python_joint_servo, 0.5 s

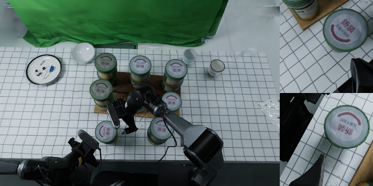R joints 46 107 -83 25 60 -83, 203 51 129, -24 41 -88, 88 48 -2, 97. L joints -92 49 -28 34 63 -67, 99 149 127, 46 -25 -85, -60 -80 -8, 0. Camera 12 -29 938, 38 0 -93, 4 -100 2
right.servo_j([0.797, 1.867, -1.442, 0.439, 1.051, -1.447])
right.gripper.move(0.097)
left.servo_j([-1.611, 0.852, -0.490, 0.601, 1.095, -1.174])
left.gripper.move(0.000)

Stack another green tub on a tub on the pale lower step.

right.servo_j([0.820, 1.882, -1.429, 0.423, 1.020, -1.473])
right.gripper.move(0.099)
left.servo_j([-1.651, 0.842, -0.458, 0.610, 1.092, -1.203])
